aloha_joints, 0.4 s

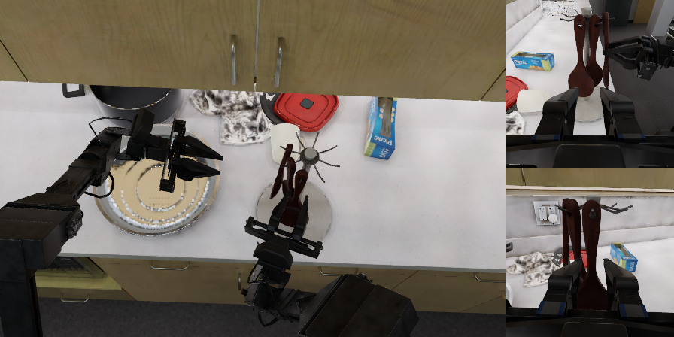R joints 52 39 30 69 -88 -21, 417 -88 225, 95 -32 8, -32 -95 1, 28. L joints -1 40 -5 -79 84 127, 474 81 243, -5 -98 -20, -100 5 1, 29. Camera 59 4 1021, 47 0 -88, 4 -100 2
[-0.022, 0.704, -0.082, -1.387, 1.466, 2.209, 0.45, 0.903, 0.672, 0.518, 1.200, -1.532, -0.366, 0.44]

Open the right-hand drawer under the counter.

[-0.022, 0.704, -0.082, -1.387, 1.466, 2.209, 0.44, 1.009, 0.640, 0.716, 1.214, -1.526, -0.309, 0.44]
